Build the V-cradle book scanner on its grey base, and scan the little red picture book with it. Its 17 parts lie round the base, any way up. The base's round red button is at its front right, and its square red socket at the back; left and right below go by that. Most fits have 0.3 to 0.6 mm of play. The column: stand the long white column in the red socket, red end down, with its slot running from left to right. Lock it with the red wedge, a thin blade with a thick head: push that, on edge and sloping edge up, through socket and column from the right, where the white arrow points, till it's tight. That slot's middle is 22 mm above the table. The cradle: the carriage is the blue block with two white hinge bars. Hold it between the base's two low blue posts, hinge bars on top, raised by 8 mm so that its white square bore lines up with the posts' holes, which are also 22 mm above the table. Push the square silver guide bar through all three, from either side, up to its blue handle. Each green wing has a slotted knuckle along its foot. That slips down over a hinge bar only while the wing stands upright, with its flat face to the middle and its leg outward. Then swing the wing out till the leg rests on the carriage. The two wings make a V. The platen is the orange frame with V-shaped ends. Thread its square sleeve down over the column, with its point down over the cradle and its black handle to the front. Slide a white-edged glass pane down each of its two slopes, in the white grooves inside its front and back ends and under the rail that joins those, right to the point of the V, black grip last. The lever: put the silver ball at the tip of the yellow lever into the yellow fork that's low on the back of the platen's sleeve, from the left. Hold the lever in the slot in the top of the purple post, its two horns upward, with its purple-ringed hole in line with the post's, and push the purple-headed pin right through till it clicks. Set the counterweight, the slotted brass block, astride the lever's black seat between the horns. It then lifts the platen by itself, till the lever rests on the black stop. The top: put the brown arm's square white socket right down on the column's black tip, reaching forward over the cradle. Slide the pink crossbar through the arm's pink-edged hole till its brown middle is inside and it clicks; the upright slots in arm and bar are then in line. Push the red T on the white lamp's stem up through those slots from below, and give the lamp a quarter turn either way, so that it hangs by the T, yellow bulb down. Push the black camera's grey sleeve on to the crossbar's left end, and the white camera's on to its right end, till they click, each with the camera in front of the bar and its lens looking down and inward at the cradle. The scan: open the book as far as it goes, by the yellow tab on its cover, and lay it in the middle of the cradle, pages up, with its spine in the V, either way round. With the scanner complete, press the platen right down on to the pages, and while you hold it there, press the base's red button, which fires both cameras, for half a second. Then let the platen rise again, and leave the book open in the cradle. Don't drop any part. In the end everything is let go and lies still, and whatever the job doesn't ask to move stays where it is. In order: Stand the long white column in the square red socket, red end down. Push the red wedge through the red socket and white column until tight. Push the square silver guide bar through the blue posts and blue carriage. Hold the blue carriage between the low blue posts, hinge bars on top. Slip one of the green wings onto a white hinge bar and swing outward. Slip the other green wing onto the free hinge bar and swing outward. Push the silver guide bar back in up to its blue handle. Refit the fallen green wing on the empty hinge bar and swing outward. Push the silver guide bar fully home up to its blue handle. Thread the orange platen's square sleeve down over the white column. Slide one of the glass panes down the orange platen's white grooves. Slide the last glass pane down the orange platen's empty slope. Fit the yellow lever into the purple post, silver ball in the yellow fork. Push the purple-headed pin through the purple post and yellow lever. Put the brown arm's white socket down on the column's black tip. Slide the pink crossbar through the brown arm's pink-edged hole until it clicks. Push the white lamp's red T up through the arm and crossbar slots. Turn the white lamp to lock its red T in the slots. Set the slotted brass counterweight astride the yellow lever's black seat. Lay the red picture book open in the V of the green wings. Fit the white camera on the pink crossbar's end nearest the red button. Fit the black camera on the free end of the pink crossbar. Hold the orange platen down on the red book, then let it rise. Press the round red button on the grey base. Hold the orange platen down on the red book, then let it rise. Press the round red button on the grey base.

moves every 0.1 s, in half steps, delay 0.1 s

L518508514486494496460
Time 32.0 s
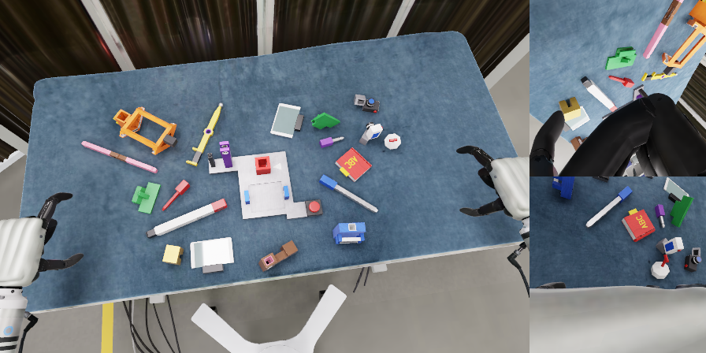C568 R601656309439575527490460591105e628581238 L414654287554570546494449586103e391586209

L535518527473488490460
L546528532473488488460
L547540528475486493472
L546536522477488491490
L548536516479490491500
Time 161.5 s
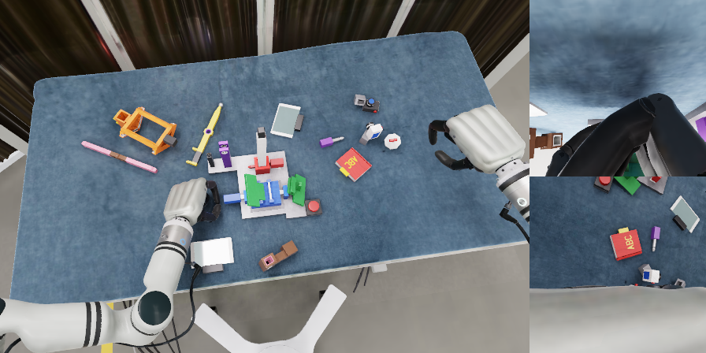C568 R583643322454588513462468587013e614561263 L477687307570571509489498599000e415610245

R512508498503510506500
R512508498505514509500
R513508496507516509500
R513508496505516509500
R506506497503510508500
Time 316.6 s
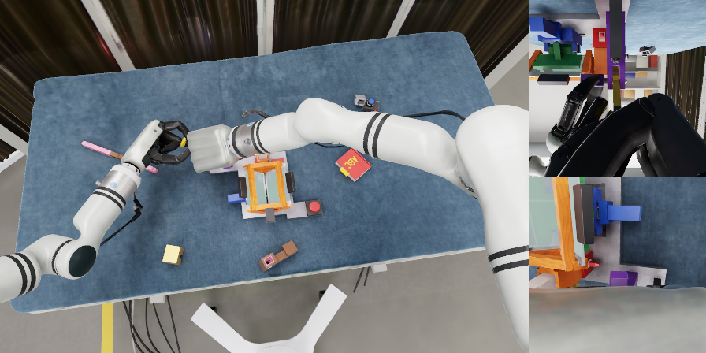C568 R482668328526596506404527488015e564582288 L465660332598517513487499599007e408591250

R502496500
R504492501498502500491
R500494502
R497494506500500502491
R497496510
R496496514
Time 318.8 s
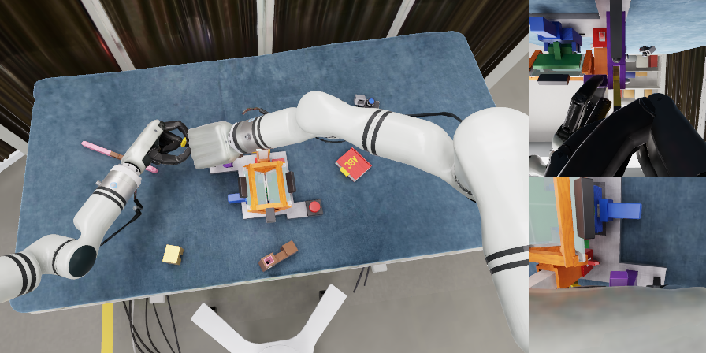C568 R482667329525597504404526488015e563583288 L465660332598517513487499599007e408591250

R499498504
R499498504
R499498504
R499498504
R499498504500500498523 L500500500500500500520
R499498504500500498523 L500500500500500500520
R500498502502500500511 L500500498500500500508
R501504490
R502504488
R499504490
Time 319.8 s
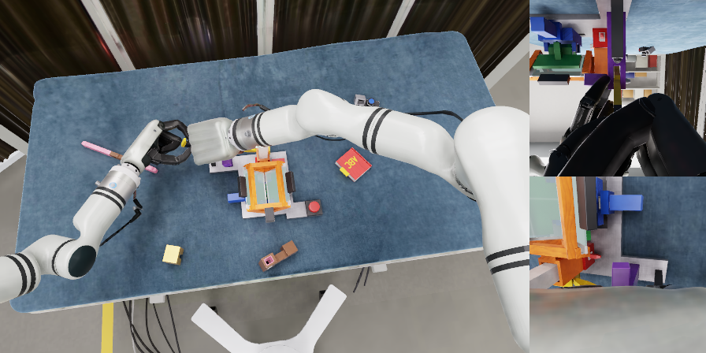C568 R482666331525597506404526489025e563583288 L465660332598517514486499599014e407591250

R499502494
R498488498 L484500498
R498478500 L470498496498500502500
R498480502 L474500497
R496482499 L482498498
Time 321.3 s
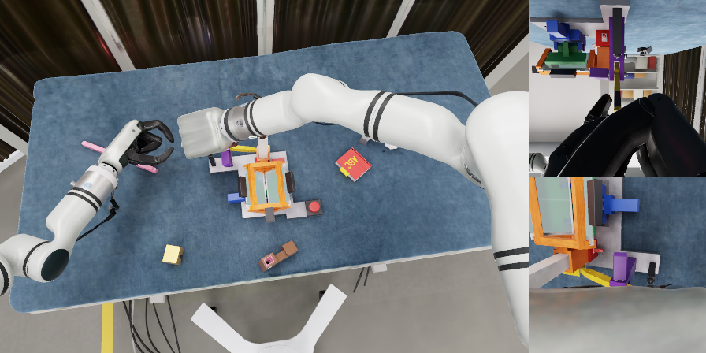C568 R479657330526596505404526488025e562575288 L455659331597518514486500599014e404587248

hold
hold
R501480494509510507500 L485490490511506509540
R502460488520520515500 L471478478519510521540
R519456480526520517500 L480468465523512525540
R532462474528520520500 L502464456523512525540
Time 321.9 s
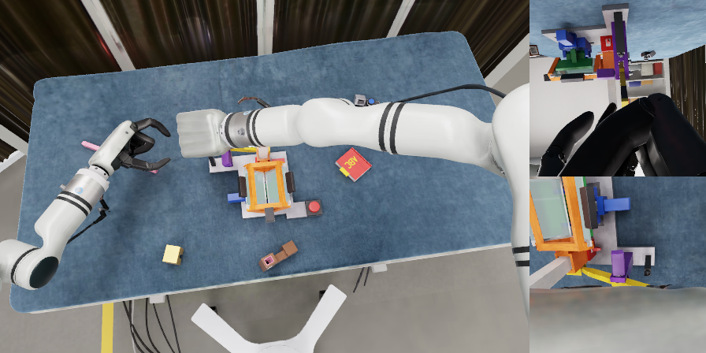C568 R479652328519597512402520500025e567570288 L452656328596527511492489599055e402585246

R546470472523520521500 L519466446521512525536
R552474470521520521500 L526470443519512523519
R536486485512514514500 L517480466511506511508
R539490483508512513500 L522486467511508511500
R553484483514516518500 L532488454516512520500
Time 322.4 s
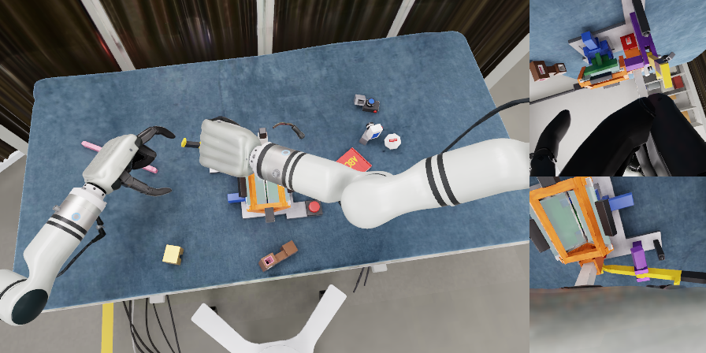C568 R489645323507596528401502517025e578568286 L457649316589545507506473596094e398579240

R549494480508516515500 L532488458512510514500
R551496482504516517500 L531492462511508511500
R561492484507516521500 L538496455514512518500
R563498484506516517500 L538496457510512513500
R562502486502516516500 L537502460509512511500
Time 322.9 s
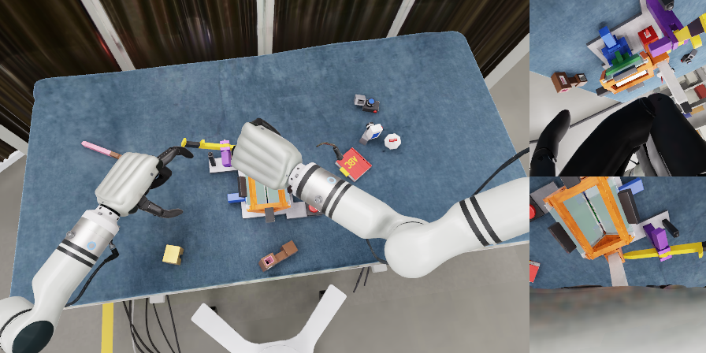C568 R503641320496593537406484530025e591578283 L466647304581558505521463590094e396579238

R566496486504518519500 L542506457510512515500
R572500489502518518500 L548506456510514515500
R570500491499518520500 L545508462508514513500
R575500496500518518500 L543512463508514515500
R577502494498518518500 L545514462508514515500
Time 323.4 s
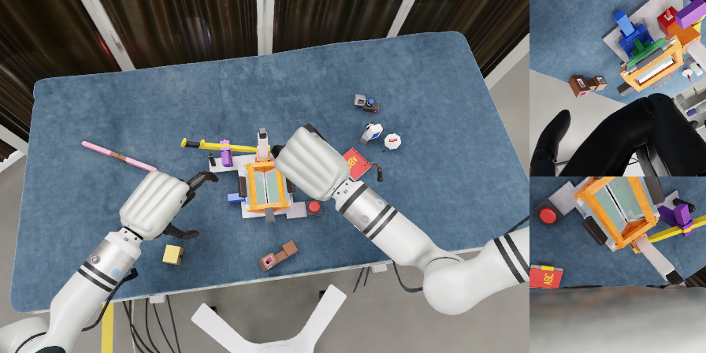C568 R518640317487591540414469541025e603587275 L475649295573569502536459584094e397582238

R553502497499512510500 L531508476505508507500
R552502501499512510500 L531510480503508508500
R563498500498514516500 L535516476506512517500
R580504502496518514500 L545520467506514517500
R554502503499512508500 L529514480503508508500e506522501
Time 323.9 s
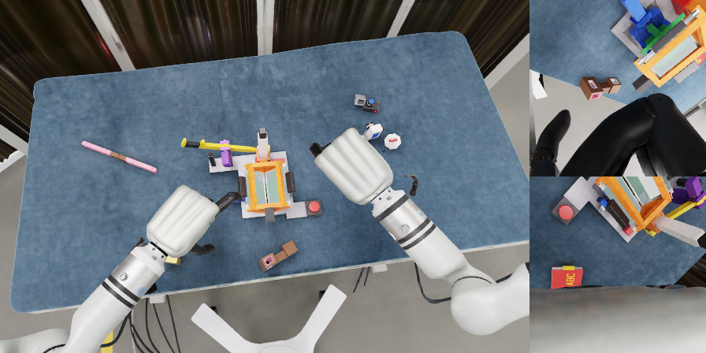C568 R533640316478589540425458551025e613589265 L484652288562578500550460577094e399587240

R552502503497512508500 L528516484501508508500
R562500502494512515500 L532520484504510517500
R580502504494516515500 L543522477502512518500
R554502503497512508500 L530512486501506510500
R552504505495510507500 L528514489501506510500
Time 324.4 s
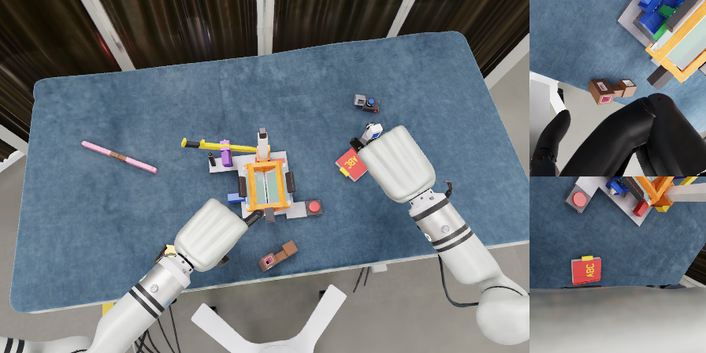C568 R550640317471588539438452562025e620586257 L492658283549587498563466569094e403592243

R562504504492512515500 L529522492502508516500
R580504508492516513500 L538524487500510518500
R552502505495510507500 L525516491500506512500
R552502505493510507500 L525516495498506512500
R564506506488512515500 L524522499499508520500
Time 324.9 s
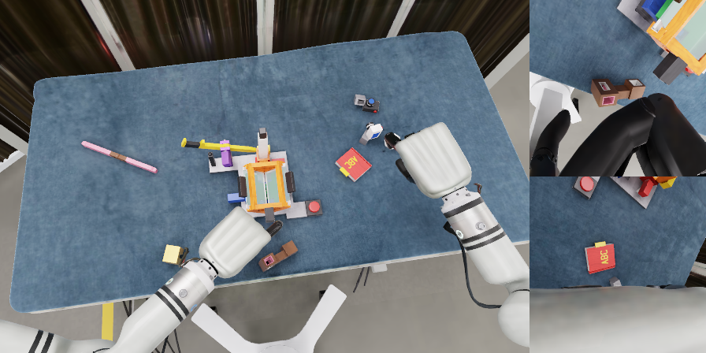C568 R563641318464586535450450571025e623582252 L498663280535594497572475564094e409596249

R575508510488514513500 L533522494499510520500
R569508509489514511500 L531524496499508520500
R559508508489514511500 L526524499497508520500
R550508506489512511500 L522518501498506516500
R538504505491508507500 L516514502498504512500
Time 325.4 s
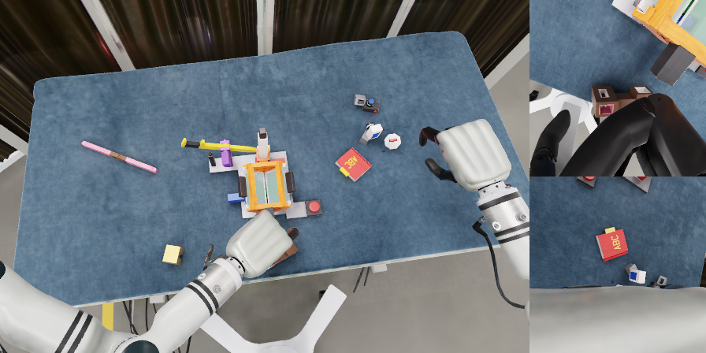C568 R579643319456585530466454582025e625575248 L504669280516599495581490558094e420597258

R530506504491508507500 L516514502498506514500
R524506505489510509500 L513514506498506516500
R520506505489510509500 L513512506498506514500
R514504504493508507500 L511512506498504514500
R510504503495506505500 L510510503499504510500
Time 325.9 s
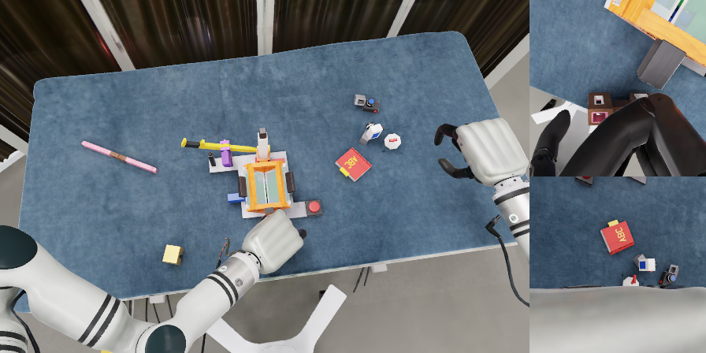C568 R586645321452584525476460588025e625572247 L507673281502600494584502554094e429594264

R504502501 L510508501498506514500
L508510503497508522500
L512510504497508522500
L508506503496506512500
L506502499
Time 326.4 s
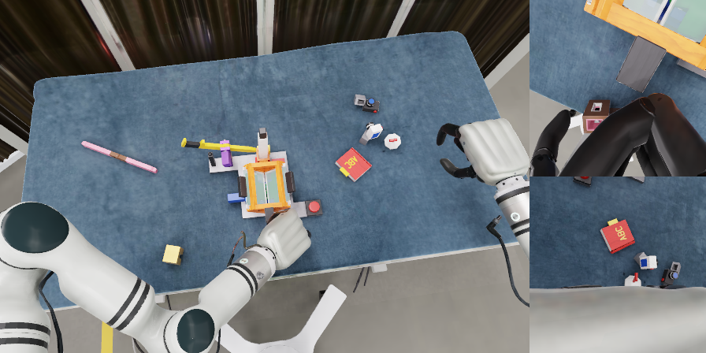C568 R587646321451583525479461590025e625571247 L508675282487599493585515550094e439589269

hold
hold
hold
L503512492500498500500
L504524486
L503526480
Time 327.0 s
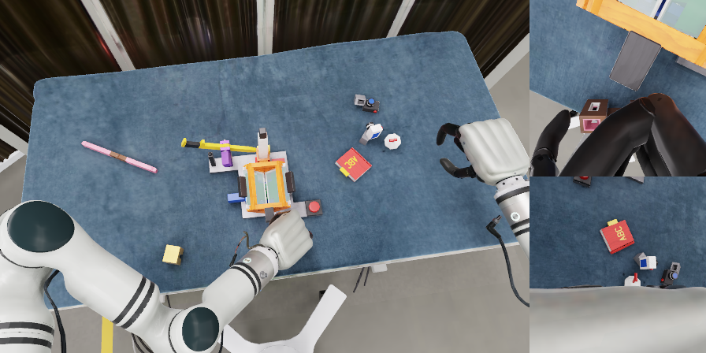C568 R587646321450583525479461589025e625571247 L509677282485599492585517549094e441590270

L499514490
L501512492
L501514492
L502516488
L503514492
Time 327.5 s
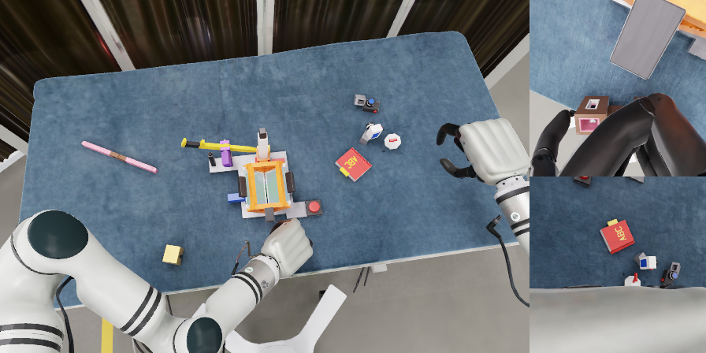C568 R587646321450583525479461589025e625571247 L510681279485599492585517549094e442594268

L503510494
L503508494
L505510495
L503508494
L501504496
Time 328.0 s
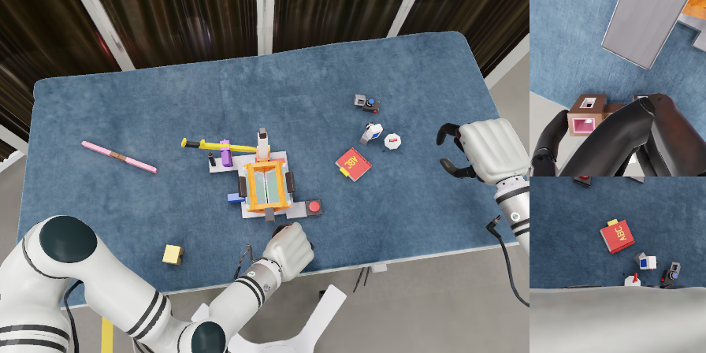C568 R587646321450583525479461589025e625571247 L510684277485599492585517549094e443597268

hold
hold
hold
L500500500500500498460
L500500500500500498460
L500500500500500500460
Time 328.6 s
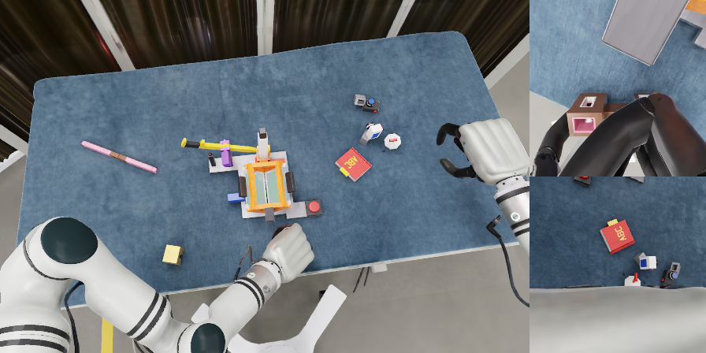C568 R587646321450583525479461589025e625571247 L510684277486599492585516549080e443597267

L500500500500500500460
L500500500500500500460
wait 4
L500478500501498496490
L500456500501496494490
L501450504501492480490
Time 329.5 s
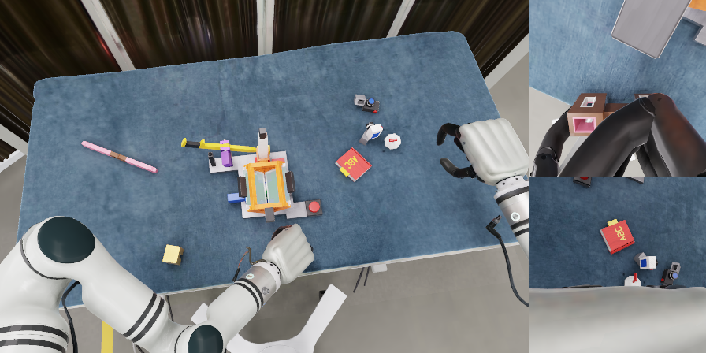C568 R587646321450583525479461589025e625571247 L511681277488599491585515550081e441597267

L501456506498488467490
L495460507498488466490
L495458507498488466490
L495458509496488465490
L494460511496490465490
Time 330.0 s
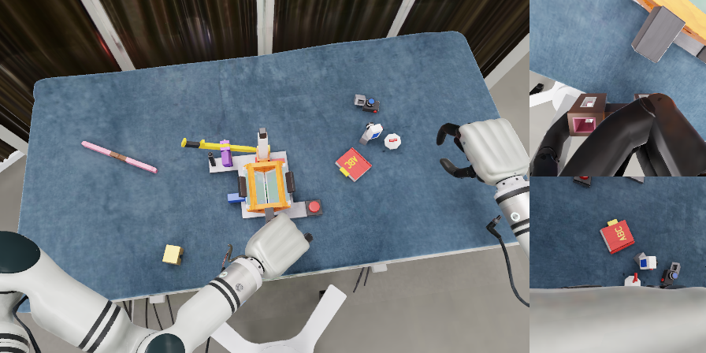C568 R587646321450583525479461589025e625571247 L511669278518598489580492559081e426597262

L494460515496490465490
L492460517494490467490
L489460521494490467490
L491458523492490467490
L489458525490490466490
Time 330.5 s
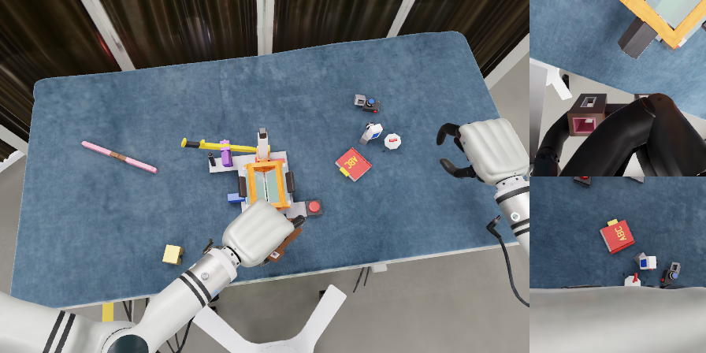C568 R587646321450583525479461589025e625571247 L510659282550585486567471568081e412597252

L488458529490490466490
L486460532490490470490
L486458532487490472490
L485458536484488472490
L483462540482488471490
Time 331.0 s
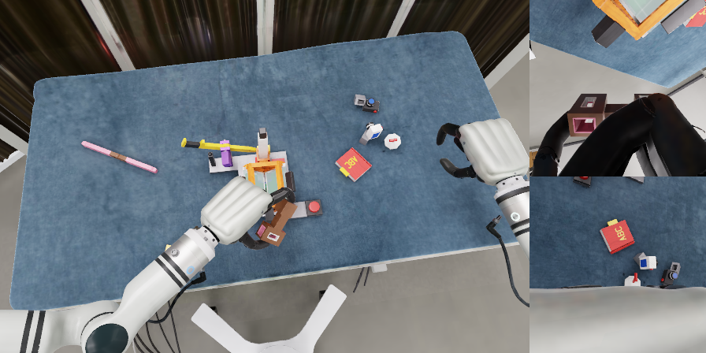C568 R587646321450583525479461589025e625571247 L508648289575563482549463579081e405595245

L482462542481488473490
L484462544481488475490
L486464549479486477490
L483468550477484479490
L485470553475484477490
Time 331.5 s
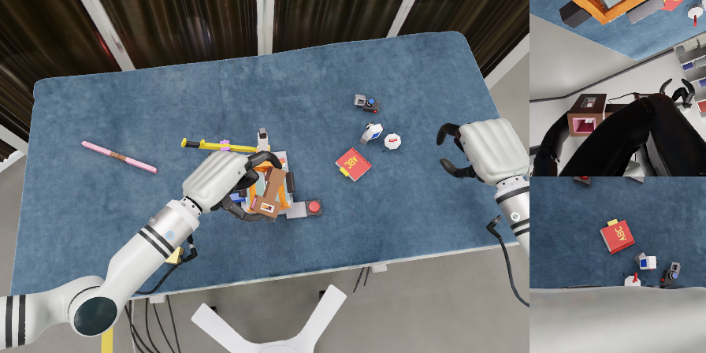C568 R587646321450583525479461589026e625571247 L504638301591539482530471591081e403591244

L487472555477482479490
L491478557479480479490
L495480556477480477490
L498490532485488488490
L501492526489488489490
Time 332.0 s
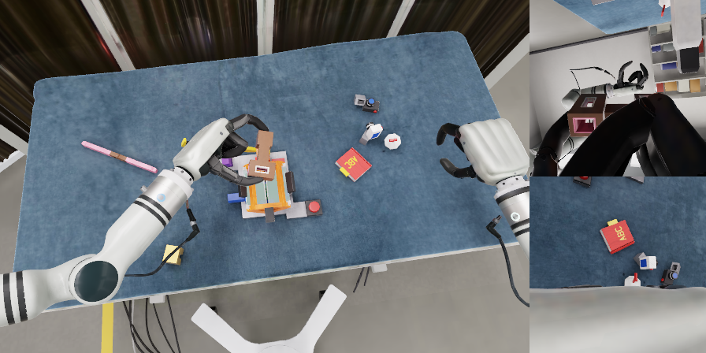C568 R587646321450583525479461589026e625571247 L501633314598518492510486599081e404588247

L500494532488484484490
L500496534490484487490
L505500527490482485490
L505502521490482485490
L506504515490484487490
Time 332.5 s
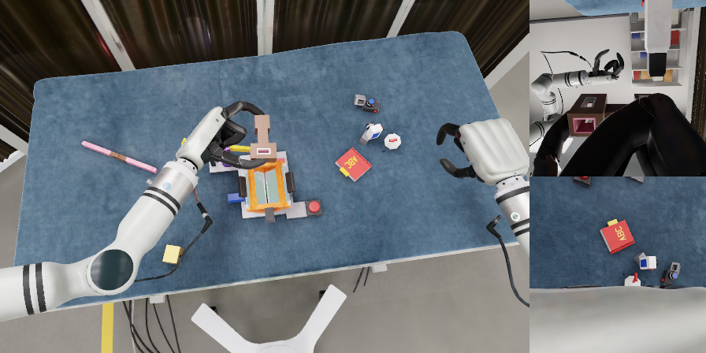C568 R587646321450583525479461589026e625571247 L501632321600505505495496600081e408591250

L503500510495490491490
L501506504
L500510502
L500514500
L502516498
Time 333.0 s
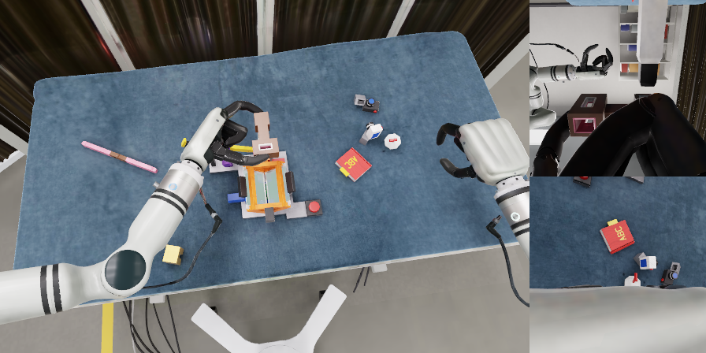C568 R587646321450583525479461589026e625571247 L501634324599501511489499599081e410595251

L502510498
hold
hold
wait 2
L500504498
L501506496
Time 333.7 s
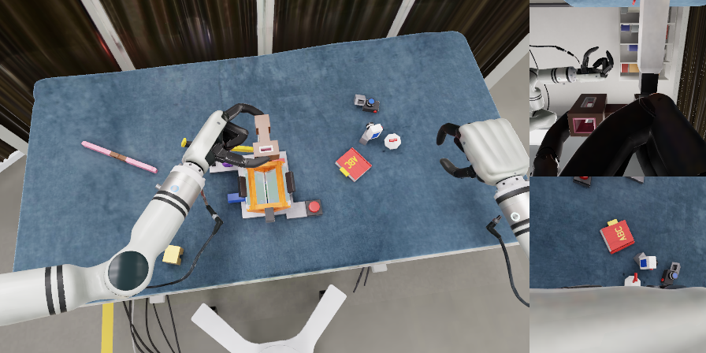C568 R587646321450583525479461589026e625571247 L501636323599501511489499599081e410597250

L500512498
L500514500
L498512500
L498510500
L500512500
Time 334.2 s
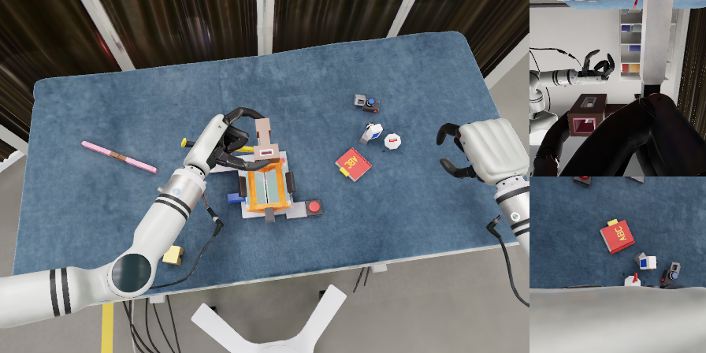C568 R587646321450583525479461589026e625571247 L501638323599500511489499599081e411598250

L500514500
L500514500
L498512500
L498512498
L500512500
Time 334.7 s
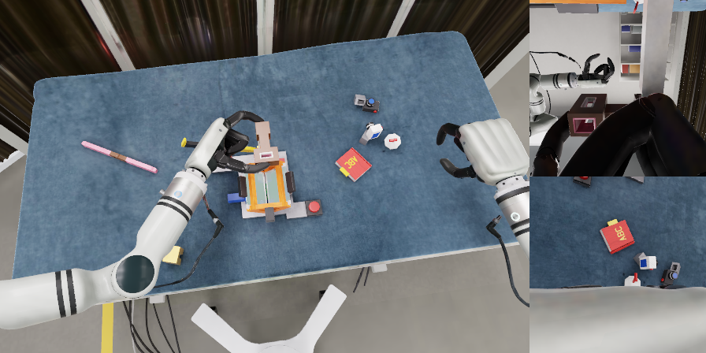C568 R587646321450583525479461589026e625571247 L501641323599500511489499599081e411601249

L500508500
L500504500
L498504500
L498504500
L498504500
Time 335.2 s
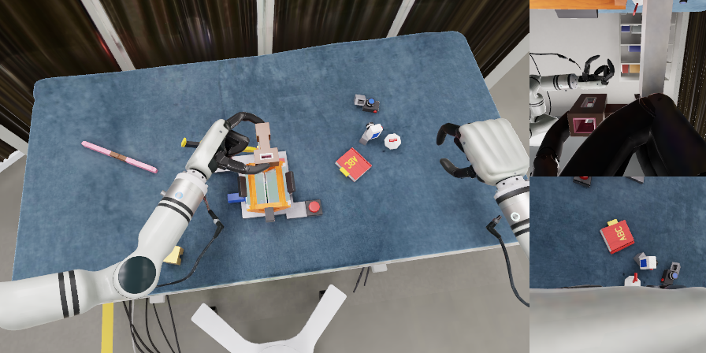C568 R587646321450583525479461589026e625571247 L501642323599500511489499599081e412602248

L500504500
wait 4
L500504500500502500526
L500504500500502500526
L498504498498500502520
L500496500500500500506
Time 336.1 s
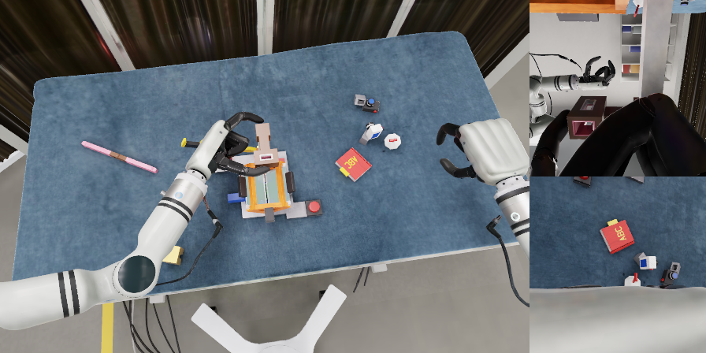C568 R587646321450583525479461589026e625571247 L501643323599501510490500599093e412602248

L500494500
L500498502
hold
L484498500
L472496496
